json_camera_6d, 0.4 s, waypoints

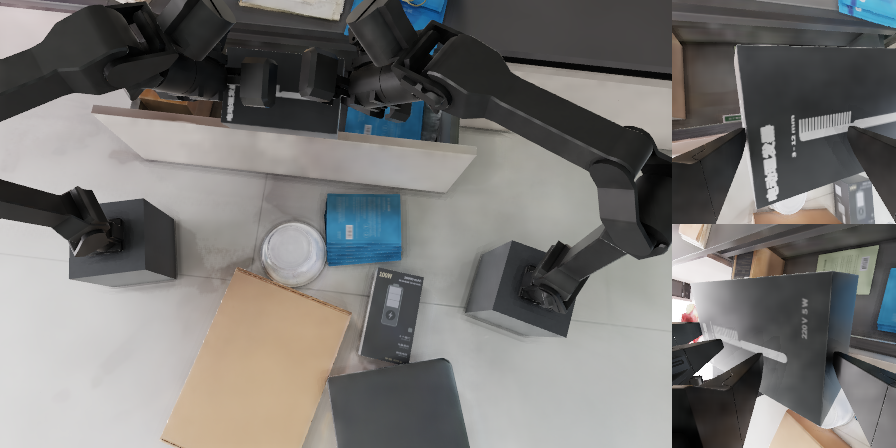R -8 -199 666, -59 -12 80, 80 5 60, 52. L -144 -210 669, 36 -14 92, 93 16 -34, 79. Camera 970, 1 -23 -97
{"right": {"position": [-0.008, -0.199, 0.666], "rotation": [0.115, -0.991, -0.067, 0.800, 0.053, 0.597], "gripper": 0.052}, "left": {"position": [-0.144, -0.210, 0.669], "rotation": [0.097, -0.977, -0.188, 0.926, 0.158, -0.342], "gripper": 0.079}}

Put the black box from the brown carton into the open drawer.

{"right": {"position": [-0.015, -0.254, 0.724], "rotation": [0.104, -0.972, -0.209, 0.797, -0.044, 0.602], "gripper": 0.050}, "left": {"position": [-0.142, -0.267, 0.729], "rotation": [0.099, -0.949, -0.298, 0.916, 0.203, -0.345], "gripper": 0.077}}
